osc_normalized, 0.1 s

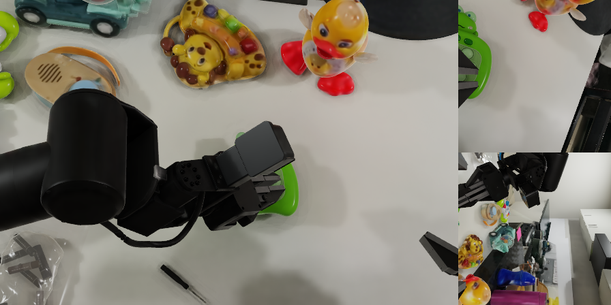R 354 -224 254, 42 90 -9, 90 -43 0, 106. L 367 -49 108, 31 -56 -77, -87 -50 1, 8. Camera 150 -26 954, 29 4 -96, 13 -99 0

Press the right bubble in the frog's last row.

[0.000, 0.000, 0.000, 0.000, 0.000, 0.000, -0.99, -0.038, 0.061, 0.069, -0.002, -0.004, -0.004, 0.07]
